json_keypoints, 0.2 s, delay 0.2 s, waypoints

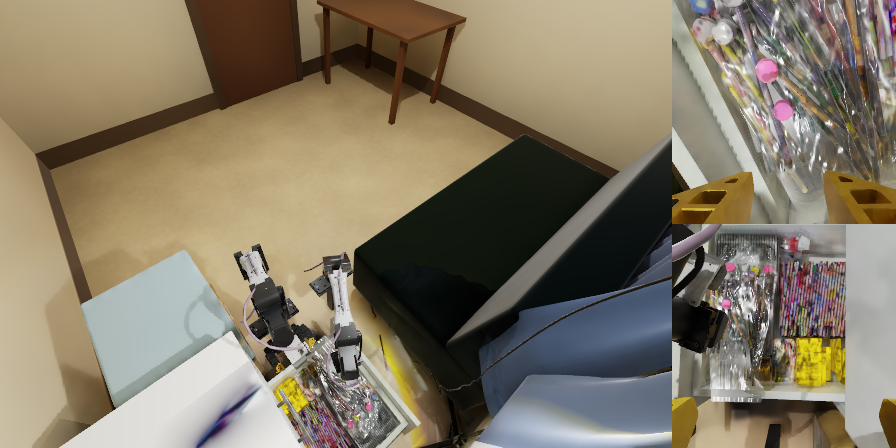R 281 -200 627, 48 1 -88, 2 -100 0, 94. L 362 -53 386, 12 -4 -99, -35 -94 0, 36. Camera 586 -286 1636, -49 39 -78, 63 78 0
{"right": {"points": [223.3, -200.9, 732.4, 280.3, -142.7, 627.5, 282.3, -256.7, 627.3]}, "left": {"points": [347.2, -47.8, 505.2, 352.4, -79.0, 386.2, 371.8, -26.7, 386.4]}}

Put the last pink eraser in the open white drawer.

{"done": true}
